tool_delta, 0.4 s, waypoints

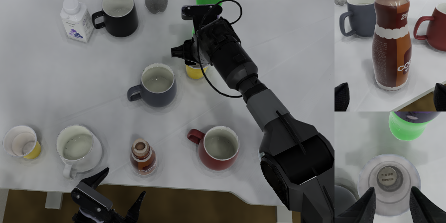R 79 786 442, -2 93 37, 100 -1 8, 35. L -94 814 144, 48 43 77, 85 0 -53, 87. Camera 891, 0 93 36, 100 0 0

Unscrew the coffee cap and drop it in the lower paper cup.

R491498427500510500540 L500500500500500500501
